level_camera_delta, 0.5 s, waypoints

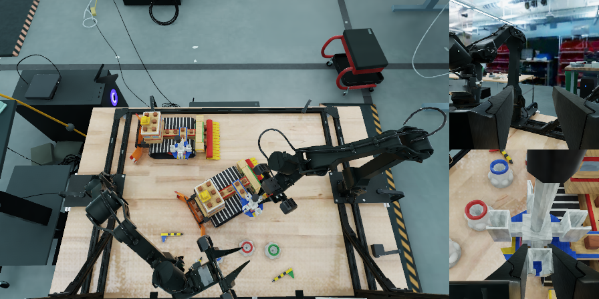R 122 872 234, -59 72 -37, -52 1 85, 16. L 49 736 51, 88 -22 43, 44 1 -90, 33. Camera 1016, 0 90 43, 100 0 0

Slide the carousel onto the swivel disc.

R500511501500500500484 L500500500500500500501
